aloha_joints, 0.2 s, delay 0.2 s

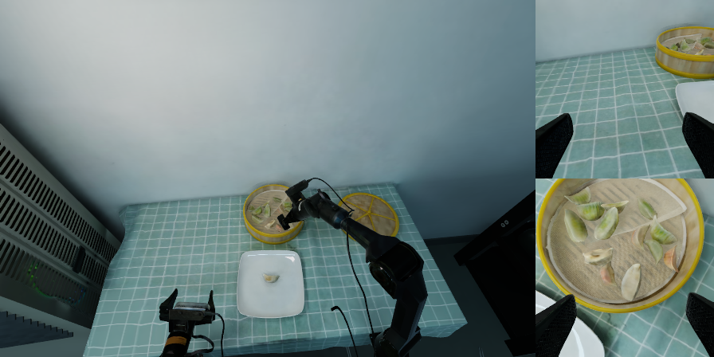R joints 26 107 -86 -1 44 0, 419 -72 147, 41 21 -89, 47 -88 1, 99. L joints -5 -1 0 -8 23 11, 172 272 152, 94 -10 -34, -14 -99 -9, 99. Camera -87 51 953, 65 -4 -75, -10 -99 -3
[-0.081, -0.013, 0.001, -0.142, 0.409, 0.188, 1.00, 0.462, 1.876, -1.496, -0.026, 0.766, 0.009, 1.00]

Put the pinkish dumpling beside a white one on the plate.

[-0.081, -0.013, 0.001, -0.142, 0.409, 0.188, 1.00, 0.477, 1.955, -1.605, -0.014, 0.825, -0.004, 1.00]
